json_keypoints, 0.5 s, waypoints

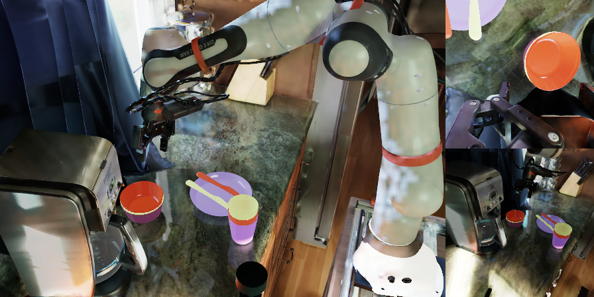R 640 53 159, 3 24 -97, 17 95 24, 88. Camera 125 811 835, 30 -75 -59, -93 -37 0
{"arm": {"points": [635.6, 23.5, 275.6, 630.1, 0.9, 146.0, 648.9, 104.2, 172.5]}}

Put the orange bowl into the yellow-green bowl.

{"done": true}
